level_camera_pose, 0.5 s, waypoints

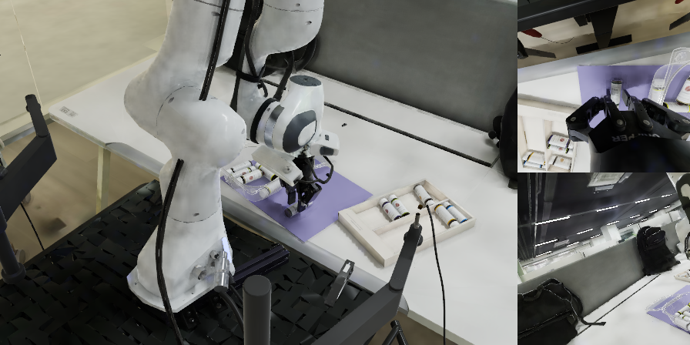R 98 886 1003, -1 100 -2, -64 1 77, 32. Camera 917, 0 62 79, 100 0 0
R524722501499600498436501577032

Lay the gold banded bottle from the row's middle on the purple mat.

R514705512500600500439500579026
